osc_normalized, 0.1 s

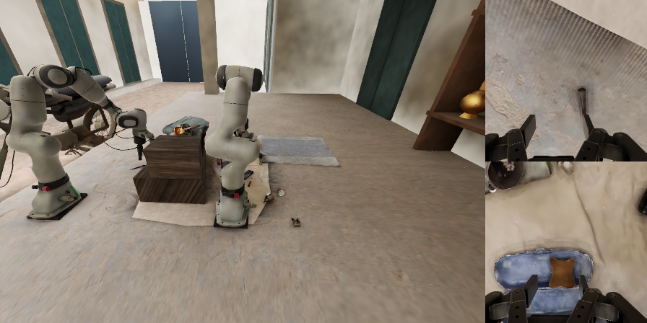R 517 -478 53, 0 0 -100, -98 21 0, 58. L 427 252 62, -10 19 -98, -87 -49 -1, 65. Camera -814 -565 745, 87 5 -49, 5 -100 0

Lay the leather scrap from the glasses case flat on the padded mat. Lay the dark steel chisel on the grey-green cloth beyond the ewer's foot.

[0.000, 0.000, 0.000, 0.000, 0.000, 0.000, -0.32, -0.028, -0.004, -0.010, 0.001, -0.002, 0.017, -0.48]
